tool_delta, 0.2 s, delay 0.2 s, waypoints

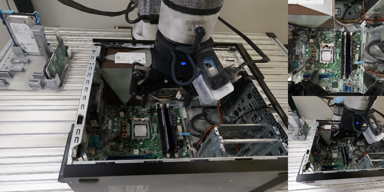R 64 311 244, 0 100 1, 100 0 5, 88. Camera 462, 5 76 65, 100 -7 0

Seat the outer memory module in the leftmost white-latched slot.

done
